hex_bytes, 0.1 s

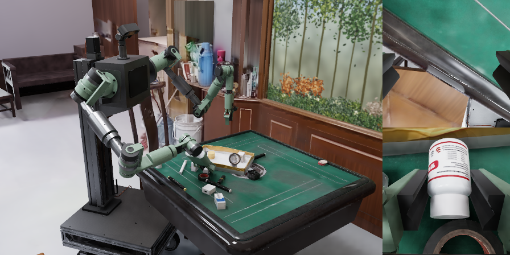R 82 841 1682, 34 73 59, 87 0 -49, 35. L 236 759 2164, 1 100 -4, -32 -4 -95, 75. Camera 866, 0 34 94, 100 0 0

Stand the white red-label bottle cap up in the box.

8437F57AD8008008009F8800800800800800800000
